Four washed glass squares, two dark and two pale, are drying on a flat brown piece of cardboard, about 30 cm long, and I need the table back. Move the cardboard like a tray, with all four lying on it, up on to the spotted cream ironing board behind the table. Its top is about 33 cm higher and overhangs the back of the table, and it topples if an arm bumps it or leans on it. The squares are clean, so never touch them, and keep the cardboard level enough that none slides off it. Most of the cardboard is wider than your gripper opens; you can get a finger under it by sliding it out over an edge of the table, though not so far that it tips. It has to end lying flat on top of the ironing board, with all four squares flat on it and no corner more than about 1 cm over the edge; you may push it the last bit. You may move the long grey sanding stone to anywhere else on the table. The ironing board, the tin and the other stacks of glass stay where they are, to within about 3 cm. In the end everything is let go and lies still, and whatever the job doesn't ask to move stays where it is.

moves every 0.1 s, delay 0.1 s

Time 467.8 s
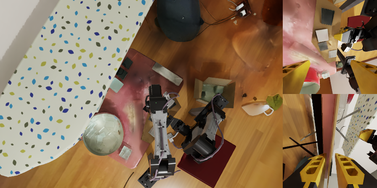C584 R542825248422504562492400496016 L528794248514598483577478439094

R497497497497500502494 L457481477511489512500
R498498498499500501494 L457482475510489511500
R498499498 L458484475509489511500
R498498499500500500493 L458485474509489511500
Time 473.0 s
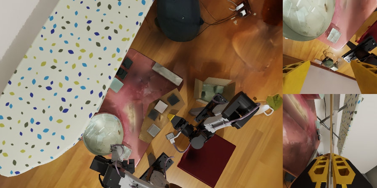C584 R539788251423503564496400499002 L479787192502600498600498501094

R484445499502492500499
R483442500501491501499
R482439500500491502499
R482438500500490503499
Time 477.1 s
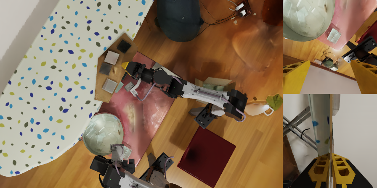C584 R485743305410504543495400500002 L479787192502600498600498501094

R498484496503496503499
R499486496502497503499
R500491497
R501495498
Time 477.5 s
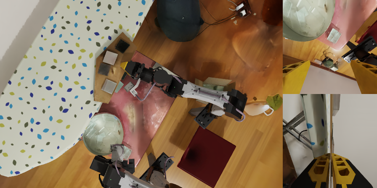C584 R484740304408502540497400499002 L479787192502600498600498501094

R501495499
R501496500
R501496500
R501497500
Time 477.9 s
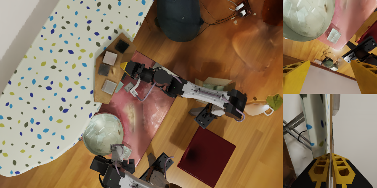C584 R484740304408502539498400498002 L479787192502600498600498501094

R501498500
R501498500
R501498500
R501498500
R501498500
R501498500
R501498500
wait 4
R501501500
R500504500
R500507500499500499499
R500512501
R499517501498500498499
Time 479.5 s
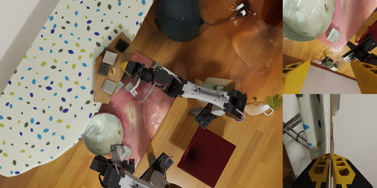C584 R484739304408500540499400498002 L479787192502600498600498501094

R499520501497500498499
R499524501496500497499
R498529502496500495499
R498530502496500495499
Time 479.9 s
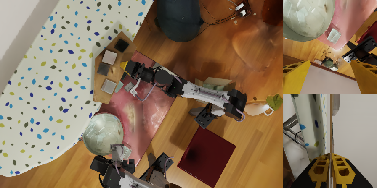C584 R484737304408498540501400497002 L479787192502600498600498501094

R498530502496500495499
R498531502496500494518
R498531502495500494518
R502531500495500494521
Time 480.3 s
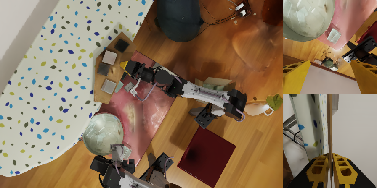C584 R484737304408497540502400497012 L479787192502600498600498501094

R507526497496500495510
R511517492498501496511
R515506488500501498507
R513502490
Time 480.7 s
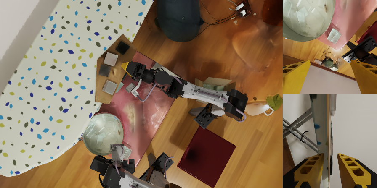C584 R486743303408502540498400500032 L479787192502600498600498501094

R510504488500502499500
R507509486500502498500
R506511486500502497500
R507509488501502497500
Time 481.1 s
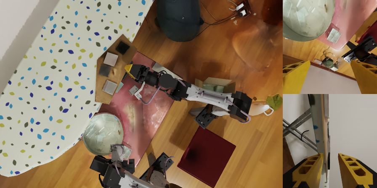C584 R489742300409500541500400499033 L479787192502600498600498501094

R507508490501502498500
R507508490501502497500
R506509490501502497500
R506509490501502497500
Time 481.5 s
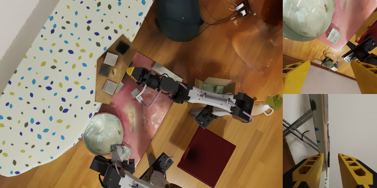C584 R491741298409499543500400499033 L479787192502600498600498501094

R504511493481501506500
R502510495461500515500
R501510496445499523500
R501510496436498528500
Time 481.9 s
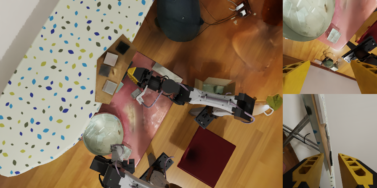C584 R492741297410499544510402518033 L479787192502600498600498501094

R501510495452499520500
R501509495469499512500
R501509495484499505500
R501509495492499501500
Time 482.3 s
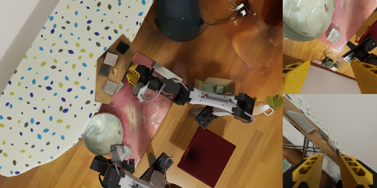C584 R492741297410499544528423557033 L479787192502600498600498501094

R501509495495499499500
R501509495497500498500
R500508496
R500507498
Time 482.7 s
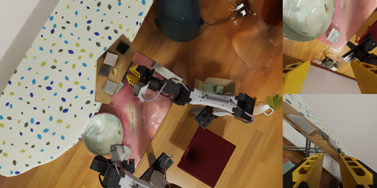C584 R492742296410500544529426561033 L479787192502600498600498501094

R500505500
R500503500
hold
hold
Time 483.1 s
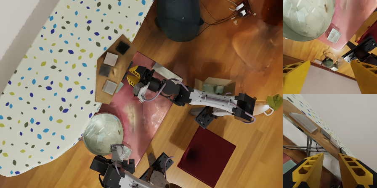C584 R492743295410502544529426561033 L479787192502600498600498501094

hold
R498501502501499500476
R496501505501499500476
R492502507501499500488
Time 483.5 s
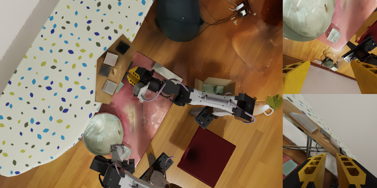C584 R492743295410502544529426561016 L479787192502600498600498501094

R489502509
R485503509
R484500511
R483494511
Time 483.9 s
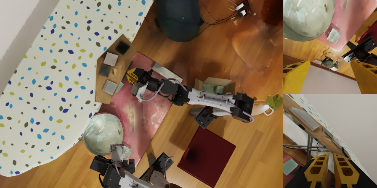C584 R491746296410504544527426562009 L479787192502600498600498501094

R484488510501499503500
R487487508502499503500
R487488509502499503500
R486489509501500503500
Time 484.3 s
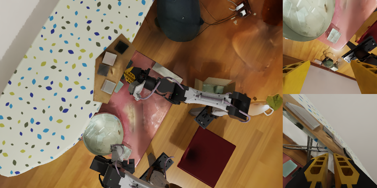C584 R488747297410504544527426562009 L479787192502600498600498501094

R487489509
R487491510
R487491510
R488492510
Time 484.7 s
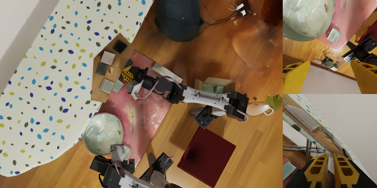C584 R486746298410504544527426562009 L479787192502600498600498501094

R491492508
R493493508
R493493507
R493493507
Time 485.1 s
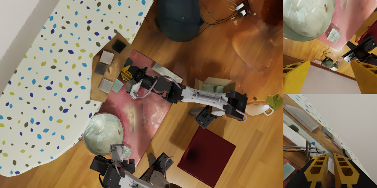C584 R485746299410504544527426562009 L479787192502600498600498501094

R493493507
R495494506
R497495503
R498497501
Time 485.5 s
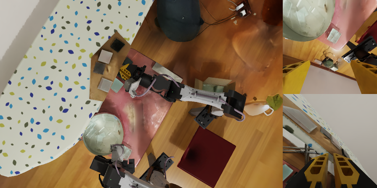C584 R484745300410502544528426562009 L479787192502600498600498501094

R499498500
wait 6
R499498500
R497497499
R496496499
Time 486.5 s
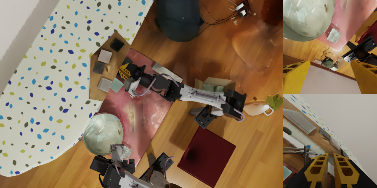C584 R483744301410501544529427561009 L479787192502600498600498501094

R495497499
R494500499
R494502500
R496505500
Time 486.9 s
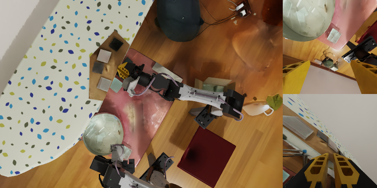C584 R481741301410499544530427561009 L479787192502600498600498501094

R498506500
R499507499
R499507499
R499507499
R499507498
R499507499
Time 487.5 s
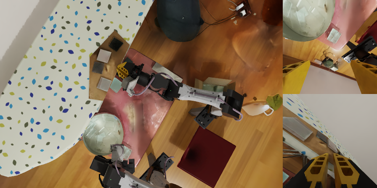C584 R481741301410499544530427561009 L479787192502600498600498501094

R499507500
R499507500
R499506500
R499506500
R499506500
R499506500
R499506500
R499506500
R500505500
R500505500
R500505500
R500505500
R500505500
R500505500
R503505497
R506505493
R506506488
R506506482
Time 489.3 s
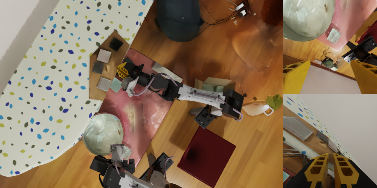C584 R481741301411500545530427561009 L479787192502600498600498501094

R505504485
R503498485
R502484490502499505500
R502482489502500505500
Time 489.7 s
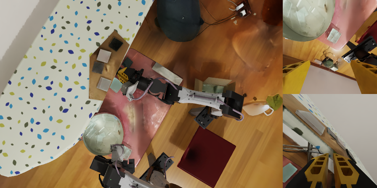C584 R481748296410507544525426562009 L479787192502600498600498501094

R502482491502500506500
R501483491502500506500
R501483492502500506500
R500483491502500506500
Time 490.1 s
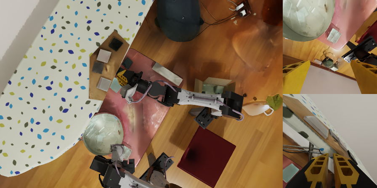C584 R480748294410507544525425562009 L479787192502600498600498501094

R501481492501500506500
R503480495501500506500
R504478498501500506500
R504478498501500507500
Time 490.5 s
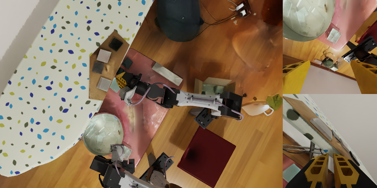C584 R479749292410507544524425562009 L479787192502600498600498501094

R504478498501500507500
R504478498501500507500
R504480498501500506500
R504482498501499505500
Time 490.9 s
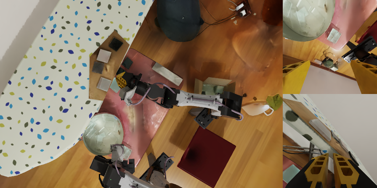C584 R479748292410506544525425562009 L479787192502600498600498501094

R504483499501500504500
R504485499501500504500
R503486499501500503500
R502490499
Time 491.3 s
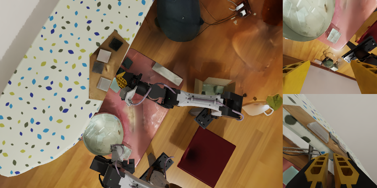C584 R480746292410503544527426561009 L479787192502600498600498501094

R501495499
R500497500
R500498500
R500498501
R500498501
R500498500
R500498500
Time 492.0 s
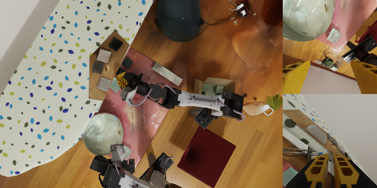C584 R480744291410502544528426561009 L479787192502600498600498501094

hold
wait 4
R498500501
R496500503
R495500504
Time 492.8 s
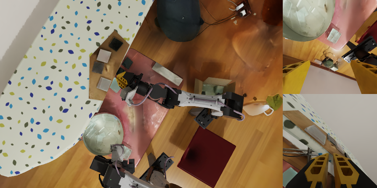C584 R480743292410501544529426561009 L479787192502600498600498501094

R493504505
R492508506
R490512507
R490515506499499497500
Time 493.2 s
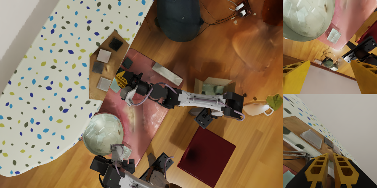C584 R480739292410498544531426560009 L479787192502600498600498501094

R490519505499499496500
R491520505499499496500
R492519505499499496500
R492519504499499496500
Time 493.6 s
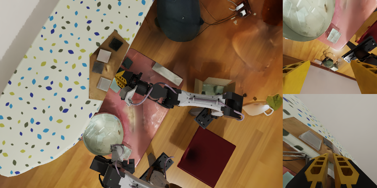C584 R479739292410498544531426560009 L479787192502600498600498501094

R492518504499499496500
R494516504499500497500
R497509503
R498506502
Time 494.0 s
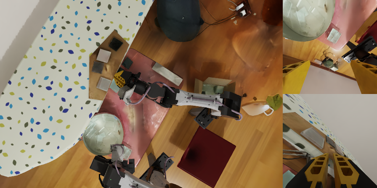C584 R478742292410501544529426561009 L479787192502600498600498501094

R498505501
R499505501
R499505501
R499505501
R499505501
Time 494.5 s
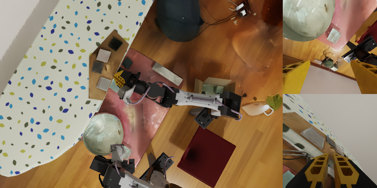C584 R477742293410500544529426561009 L479787192502600498600498501094

R499505500
hold
R502499499
R502499499
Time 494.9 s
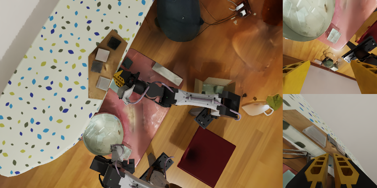C584 R477744293410502544528426561009 L479787192502600498600498501094

R502499499
R502499499
R502499499
R502499499
R501499499
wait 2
R506499498
R510499496
R521498490500500500509
R531492486500500501509
R537487482501500502529
R535485481501500503525
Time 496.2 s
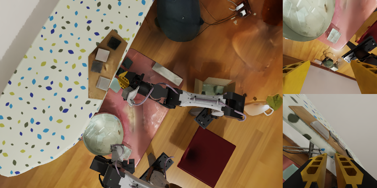C584 R483746291410504544526426561023 L479787192502600498600498501094

R528489485501500502512
R523494488500501501526
R519497490500501500525
R517497491500501501512
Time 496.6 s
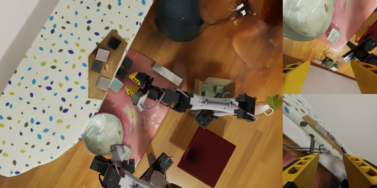C584 R492743286410502543527426561060 L479787192502600498600498501094

R515495493
R513495494
R511496494
R510497494500500500509
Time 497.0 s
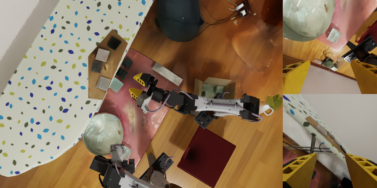C584 R496742284410502543528426561066 L479787192502600498600498501094

R510497494500500500509
R510497494
R508496494
R506498496
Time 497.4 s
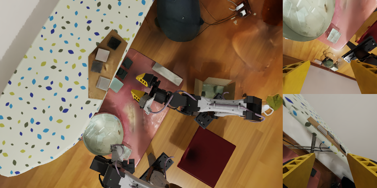C584 R498741283410502543528426561074 L479787192502600498600498501094

R504499497
R503500498
R503499498
R503499498
R502498498
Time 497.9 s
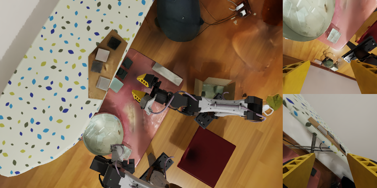C584 R499741282410502543528426561074 L479787192502600498600498501094

R501499499
hold
hold
hold
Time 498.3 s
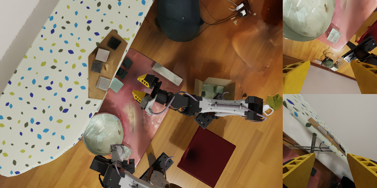C584 R500741282410502543528426561074 L479787192502600498600498501094

hold
hold
hold
hold
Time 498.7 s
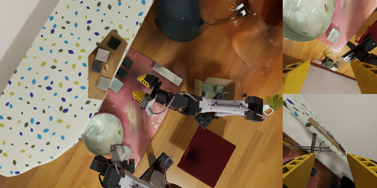C584 R500741282410502543528426561074 L479787192502600498600498501094

hold
hold
hold
hold
